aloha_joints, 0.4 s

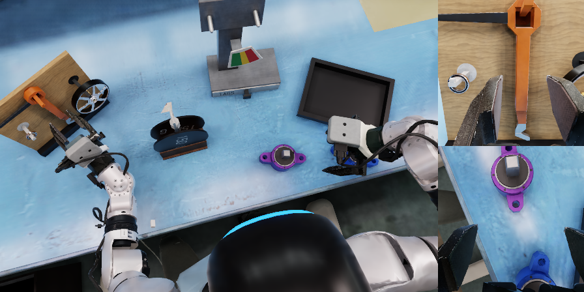R joints 18 -78 -22 -27 26 35 69, 194 -226 95, 17 47 -86, 92 -39 -2, 80. L joints -24 23 -12 34 -20 -36 37, 374 306 126, 83 50 26, 51 -86 2, 38. Camera 80 40 720, 27 -6 -96, -23 -97 0
[-0.416, 0.410, -0.217, 0.595, -0.348, -0.622, 0.647, 0.46, 0.313, -1.355, -0.392, -0.463, 0.450, 0.605, 1.196, 0.97]

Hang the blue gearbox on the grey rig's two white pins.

[-0.416, 0.410, -0.217, 0.595, -0.348, -0.622, 0.647, 0.46, 0.453, -1.239, -0.529, -0.204, 0.331, 0.358, 1.295, 0.99]
